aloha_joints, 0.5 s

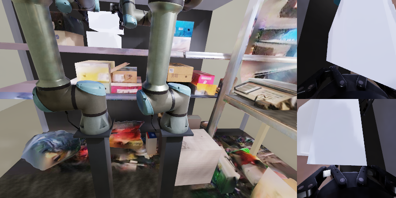R joints 111 -96 101 -165 -95 99, 544 130 180, 90 27 -33, 35 -2 94, 72. L joints 102 -96 91 -141 -118 -80, 583 338 182, 80 -31 -51, -53 4 -85, 72. Camera -565 -1 -2, 93 -10 -36, -8 -100 5
[1.784, -1.668, 1.594, -2.461, -2.064, -1.396, 0.82, 1.943, -1.684, 1.755, -2.878, -1.651, 1.727, 0.83]

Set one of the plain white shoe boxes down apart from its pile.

[1.698, -1.708, 1.629, -2.483, -2.002, -1.448, 0.83, 1.862, -1.735, 1.797, -2.866, -1.572, 1.688, 0.83]
